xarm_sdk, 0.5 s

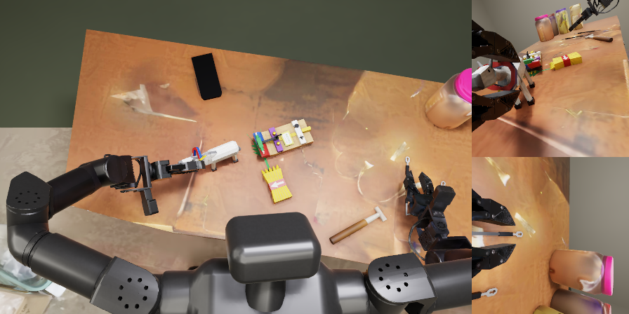R 370 -562 67, 86 -14 -50, -17 -99 0, 32. L 393 165 111, 26 -82 -50, 10 54 -84, 49. Camera 13 58 1315, 32 -1 -95, -1 -100 1
right.set_servo_cartesian([369.6, -562.0, 66.6, 179.8, -60.3, -9.4])
right.set_gripper_position(265)
left.set_servo_cartesian([392.7, 165.0, 110.8, -120.9, 12.9, -170.1])
left.set_gripper_position(401)

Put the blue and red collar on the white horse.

right.set_servo_cartesian([369.5, -562.3, 66.6, 179.9, -60.3, -9.5])
right.set_gripper_position(266)
left.set_servo_cartesian([399.2, 170.8, 104.8, -126.1, 31.2, -182.8])
left.set_gripper_position(53)
